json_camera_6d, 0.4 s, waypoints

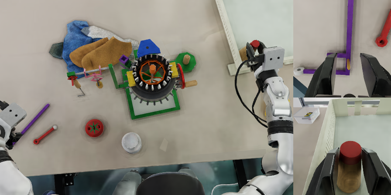R 313 -152 874, -17 -86 49, 98 -17 5, 27. L -385 103 880, 5 9 99, 78 61 -9, 30. Camera 927, 0 -26 -96
{"right": {"position": [0.313, -0.152, 0.874], "rotation": [-0.037, -0.488, -0.872, 0.985, -0.165, 0.050], "gripper": 0.027}, "left": {"position": [-0.385, 0.103, 0.880], "rotation": [0.618, -0.785, 0.036, 0.784, 0.613, -0.094], "gripper": 0.030}}

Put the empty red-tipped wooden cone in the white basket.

{"right": {"position": [0.313, -0.153, 0.876], "rotation": [-0.038, -0.479, -0.877, 0.985, -0.166, 0.048], "gripper": 0.000}, "left": {"position": [-0.385, 0.103, 0.880], "rotation": [0.619, -0.784, 0.037, 0.783, 0.614, -0.094], "gripper": 0.032}}
